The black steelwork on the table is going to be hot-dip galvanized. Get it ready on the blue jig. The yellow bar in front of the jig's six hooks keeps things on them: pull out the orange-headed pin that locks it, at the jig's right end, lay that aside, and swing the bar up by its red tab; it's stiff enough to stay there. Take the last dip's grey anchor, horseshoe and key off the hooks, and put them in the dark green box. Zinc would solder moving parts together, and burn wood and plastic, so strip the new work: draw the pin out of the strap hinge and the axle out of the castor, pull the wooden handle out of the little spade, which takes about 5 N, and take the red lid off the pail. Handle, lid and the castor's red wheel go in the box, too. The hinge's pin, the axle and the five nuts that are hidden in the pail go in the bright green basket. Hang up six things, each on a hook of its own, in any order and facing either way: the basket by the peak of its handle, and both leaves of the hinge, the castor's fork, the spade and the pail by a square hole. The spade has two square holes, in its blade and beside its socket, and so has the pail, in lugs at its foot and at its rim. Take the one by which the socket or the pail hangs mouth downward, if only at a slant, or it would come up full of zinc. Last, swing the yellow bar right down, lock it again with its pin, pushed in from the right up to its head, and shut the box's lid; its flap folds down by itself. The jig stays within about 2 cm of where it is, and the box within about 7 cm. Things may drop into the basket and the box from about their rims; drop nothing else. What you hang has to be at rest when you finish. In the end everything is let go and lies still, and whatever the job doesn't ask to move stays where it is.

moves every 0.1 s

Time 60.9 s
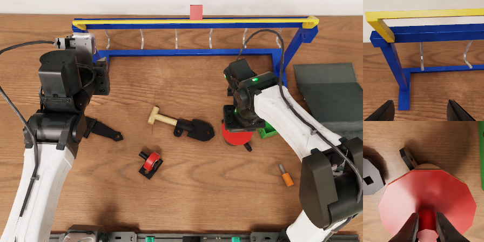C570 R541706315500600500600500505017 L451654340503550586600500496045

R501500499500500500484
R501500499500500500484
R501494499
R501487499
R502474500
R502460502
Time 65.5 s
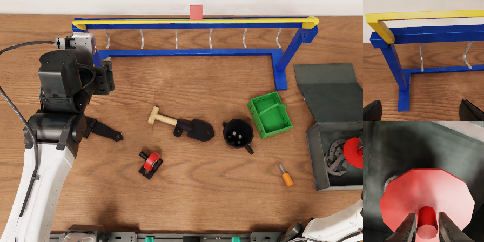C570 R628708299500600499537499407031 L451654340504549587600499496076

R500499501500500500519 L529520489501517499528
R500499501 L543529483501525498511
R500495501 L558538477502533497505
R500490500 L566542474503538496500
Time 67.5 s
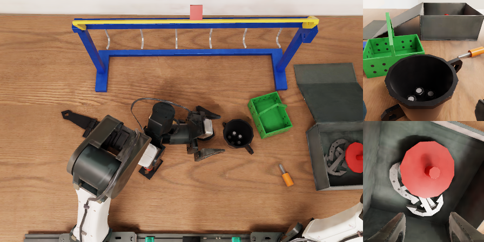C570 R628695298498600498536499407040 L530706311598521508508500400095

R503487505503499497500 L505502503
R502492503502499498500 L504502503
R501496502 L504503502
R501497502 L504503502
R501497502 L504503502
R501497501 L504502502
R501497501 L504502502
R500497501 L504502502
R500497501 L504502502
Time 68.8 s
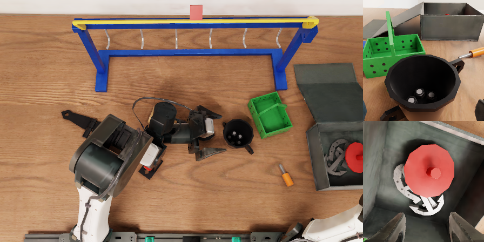C570 R628693299500600500536500407040 L530706312598521508508499400095

R501497501
R501498502
R501498501
R501498501
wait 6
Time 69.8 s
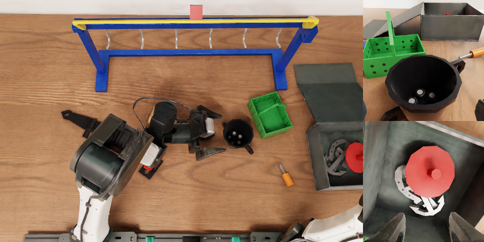C570 R628693299500600500536500407040 L531706312598520508508500400095

hold
hold
L504501500
L508501501
L513503501
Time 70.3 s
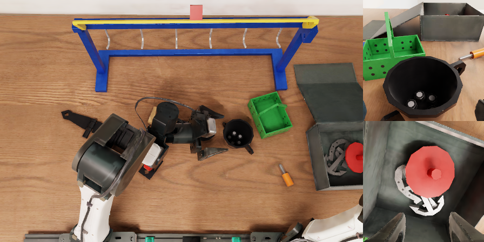C570 R628693299500600500537500407040 L533707312598520508508500400095

L515503502
L516504502
L516504503
L518504504
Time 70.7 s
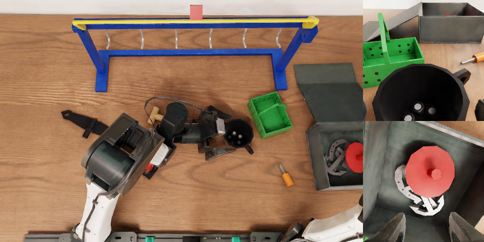C570 R628693299500600500537500407040 L538708312598520507507500400095

L520504505501499500500
L517504503
L513503501
L506502500
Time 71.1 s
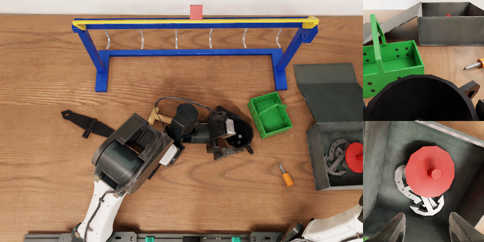C570 R628693299501600500537500407040 L544709312598520507507501400095

L502501501
L500501502
hold
L500501501499499500460
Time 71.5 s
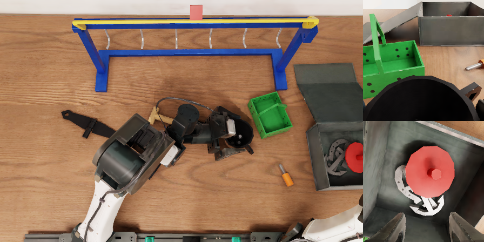C570 R628693299501600500537500407040 L544709312598520508507501400095

L500500501500499500460
L499501501500500500460
L499500500500500500460
L499500500500500500460
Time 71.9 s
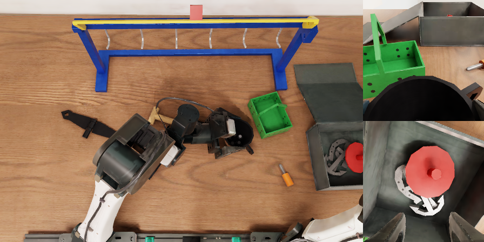C570 R628693299501600500537500407040 L545709312598520508508501400086

L499494500
L499487500
L500473500500499500490
L500460500
L507453501498492498490
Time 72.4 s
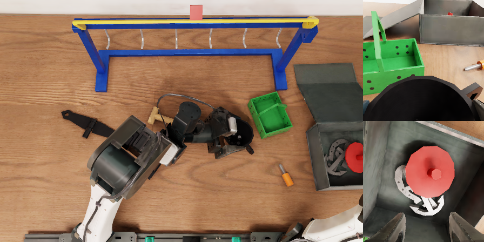C570 R628693299501600500537500407040 L545707312597524509510497401086

L513449502497486497490
L519455501492478497490
L519463503488472498490
L518469507485467499490
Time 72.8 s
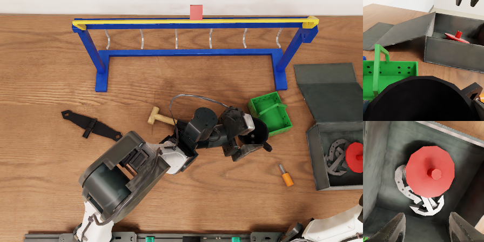C570 R628693299501600500537500407040 L553698310594527523527488404086

L516470512485465499490
L516466517487463497490
L518457521489462495490
L518453521490461493490
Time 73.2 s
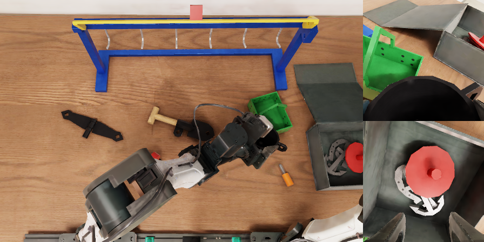C570 R628693299501600500537500407040 L560700308580542543556476421086

L518453521491460492490
L517455520491460492490
L517462519490460492490
L516473518489461493490
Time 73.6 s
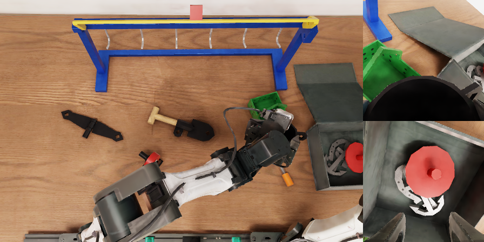C570 R628693299501600500537500407040 L569692310560550562580470448086

L515484516489461494490
L515489514489461493490
L518487514490461492490
L517486514489465489490
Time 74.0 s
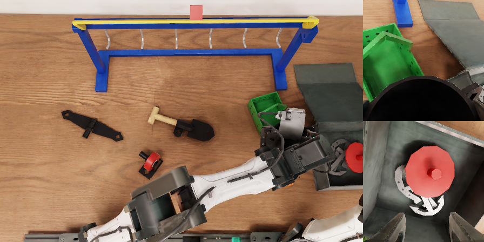C570 R628693299501600500537500407040 L575695311533565569594471483086

L516486514489468486490
L509489517486476482490
L505493519484484478490
L501496517482491479490
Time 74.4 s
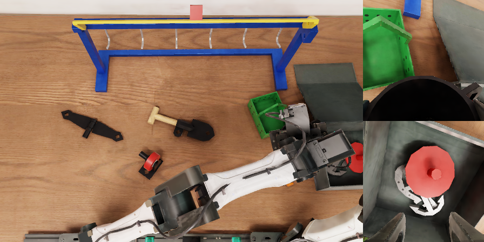C570 R628693299501600500537500407040 L579696312527572564591459508086

L499499518480494481490
L500496514484496484490
L503494508488498487490
L503491503493500491490
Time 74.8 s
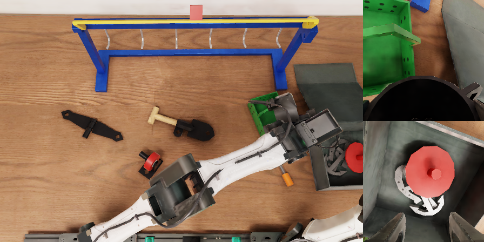C570 R628693299501600500537500407040 L578699317533577555585451519086

L502490502496500494490
L501489502498500496490
L499489504500499497490
L499489505500499497490
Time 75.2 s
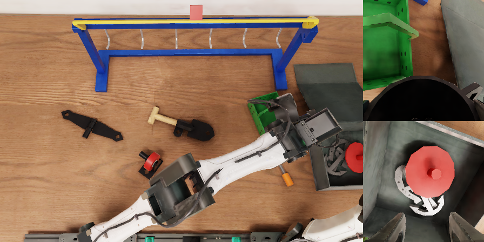C570 R628693299501600500537500407040 L579699316535578551583449520086

L498489505
L498488505
L498489505
L498488505
L498488505
L498488505
L498488505
L498488505
L499489504
L499489504
L499489504
L499489504
L499489504
L499489504
L499489504
L499489504
L499489503
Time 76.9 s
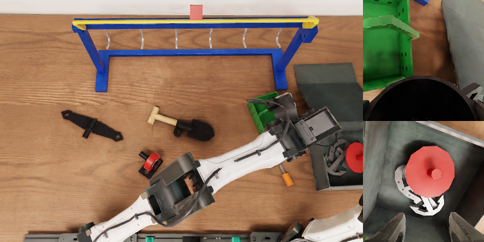C570 R628693299501600500537500407040 L579699317535578551583449521086

L500489501
L501490500
L501490500
L501490500
L501490500
L501490500
L501491499
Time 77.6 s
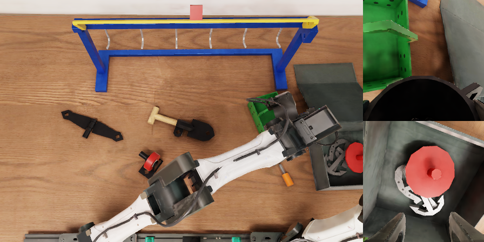C570 R628693299501600500537500407040 L579698317536578551583448521086

L501494499
L500497499
hold
hold
L499500500497500498490
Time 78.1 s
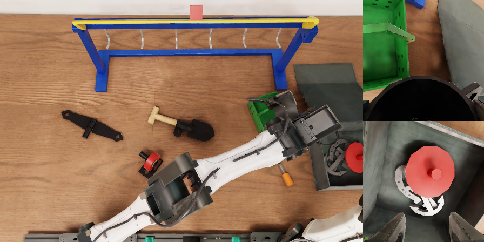C570 R628693299501600500537500407040 L579697317537577552582447521086

L499501502494501496490
L497503504489501492490
L495507506484501490490
L493511504481502489490
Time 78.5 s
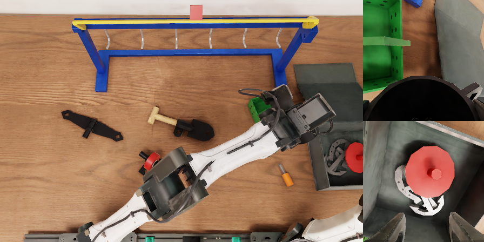C570 R628693299501600500537500407041 L579695320543578546578442525086

L493515500479502489490
L495518496478503489490
L497517493478504489490
L498516492479504489490
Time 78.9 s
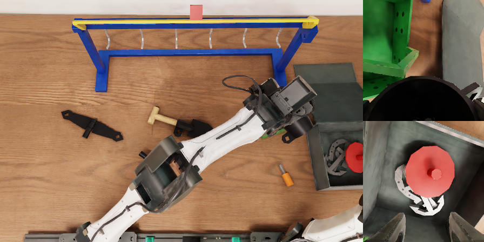C570 R628693299501600500537500407041 L576698324554578531569438538086

L497515492479504489490
L497514492480504489490
L497513492480504490490
L497512491481504490490
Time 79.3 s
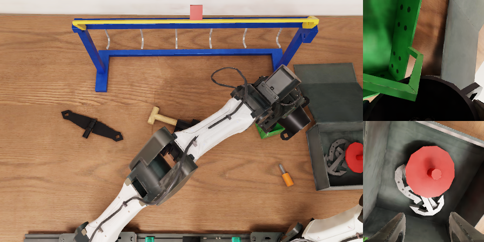C570 R628693299501600500537500407041 L575698326563575519561436547086

L498512490481504490490
L498514488481504491490
L498515488480505492490
L498515489480505492490
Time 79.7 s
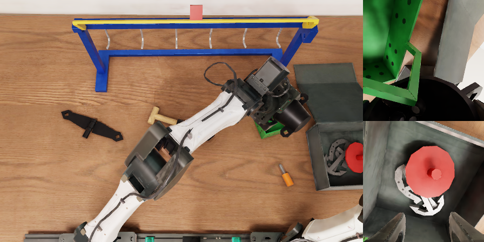C570 R628693299501600500537500407041 L574697327571570510555436554086

L498517490480504491490
L498520491480504491490
L497527488479504493490
L496531487478505494490
